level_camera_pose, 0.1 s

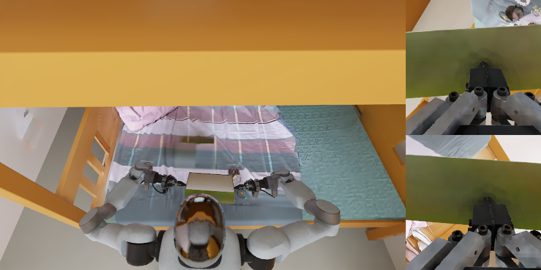R 190 1249 456, -97 21 -8, -6 -57 -82, 0. L -103 1251 474, 96 22 -16, 0 58 81, 0. Camera 1428, 0 83 55, 100 0 0
R548812364403521492494443418000 L474813369596522484500558581000

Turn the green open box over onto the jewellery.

R550812368405530488497453412000 L483812371594529482502548588000
